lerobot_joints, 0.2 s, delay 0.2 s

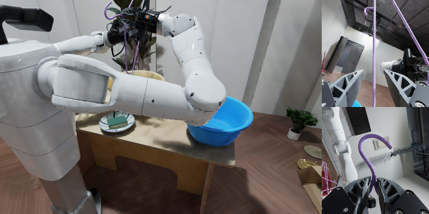R joints -30 -25 52 -103 52 -40 51, 376 -82 582, -3 99 14, 34 -12 93, 14. L joints 12 -58 -16 -70 -105 13 -54, 506 -69 524, -1 -94 34, -92 14 37, 36. Camera -286 -516 637, 79 33 -51, 38 -92 0
{"right_j1.pos": -29.6, "right_j2.pos": -25.4, "right_j3.pos": 52.4, "right_j4.pos": -102.5, "right_j5.pos": 51.7, "right_j6.pos": -39.5, "right_j7.pos": 51.2, "right_grip.pos": 18, "left_j1.pos": 11.5, "left_j2.pos": -57.7, "left_j3.pos": -16.4, "left_j4.pos": -70.5, "left_j5.pos": -105.5, "left_j6.pos": 12.8, "left_j7.pos": -53.7, "left_grip.pos": 46}

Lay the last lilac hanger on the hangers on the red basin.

{"right_j1.pos": -29.6, "right_j2.pos": -25.4, "right_j3.pos": 52.4, "right_j4.pos": -102.5, "right_j5.pos": 51.7, "right_j6.pos": -39.5, "right_j7.pos": 51.2, "right_grip.pos": 0, "left_j1.pos": 11.0, "left_j2.pos": -59.3, "left_j3.pos": -16.5, "left_j4.pos": -70.3, "left_j5.pos": -105.6, "left_j6.pos": 12.5, "left_j7.pos": -52.1, "left_grip.pos": 45}
